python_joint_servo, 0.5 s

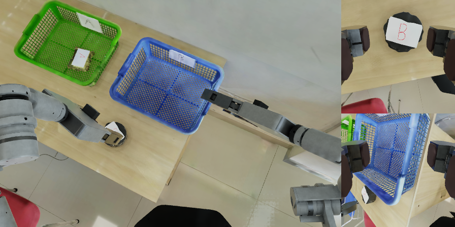R joints 164 -95 78 88 -137 108 62, 596 -53 855, 47 61 -63, -9 -68 -73, 100. L joints -21 64 -24 -89 -105 114 -37, 484 304 821, 14 -9 -99, -57 -82 -1, 102. Camera 273 26 1712, 30 7 -95, 10 -99 -4
right.servo_j([2.859, -1.662, 1.355, 1.529, -2.394, 1.892, 1.085])
right.gripper.move(0.100)
left.servo_j([-0.366, 1.114, -0.421, -1.561, -1.838, 1.991, -0.650])
left.gripper.move(0.102)

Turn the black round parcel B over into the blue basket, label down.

right.gripper.move(0.101)
left.servo_j([-0.339, 1.103, -0.423, -1.603, -1.828, 1.976, -0.668])
